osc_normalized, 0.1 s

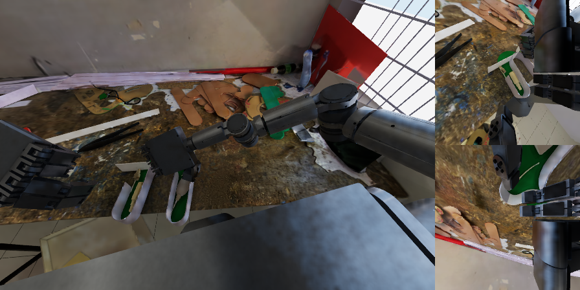R 382 34 78, 66 -37 -66, -58 -80 -14, 32, tips -108 -51 142, -114 -83 143, -91 -101 143, -51 -80 42, -35 -101 41. L 280 339 197, 28 -10 -95, -2 -99 10, 78, tips -109 43 150, -142 126 148, -119 145 148, -47 84 39, -29 104 41. Base. Head -14 52. Camera 34 -16 568, 59 -15 -79, -25 -97 0

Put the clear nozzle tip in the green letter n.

[0.001, -0.003, 0.017, -0.007, 0.001, 0.001, 0.64, 0.000, 0.000, 0.000, 0.000, 0.000, 0.000, 0.000, 0.000, 0.000, 0.000, 0.000, 0.000, 0.000, 0.000, 0.000, 0.000, 0.000, 0.000, 0.000, 0.000, 0.000, 0.08, 0.000, 0.000, 0.000, 0.000, 0.000, 0.000, 0.000, 0.000, 0.000, 0.000, 0.000, 0.000, 0.000, 0.000, 0.000, 0.000, 0.000, 0.000, 0.000, 0.000]
